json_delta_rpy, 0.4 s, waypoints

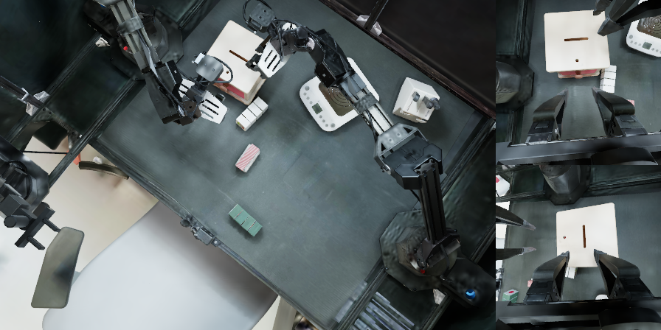R 109 168 160, -23 58 -78, 97 8 -22, 42. L -22 202 142, 58 7 -81, 9 -100 -2, 43. Camera -243 -85 1218, 12 9 -99, 61 -79 0

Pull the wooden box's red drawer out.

{"right": {"position": {"x": 3.9, "y": 2.1, "z": 12.9}, "rotation": {"roll": 2.3, "pitch": -1.3, "yaw": -0.1}, "grip": 0.67}, "left": {"position": {"x": 8.5, "y": 1.1, "z": -22.5}, "rotation": {"roll": -0.1, "pitch": 0.1, "yaw": 0.1}, "grip": 0.68}}
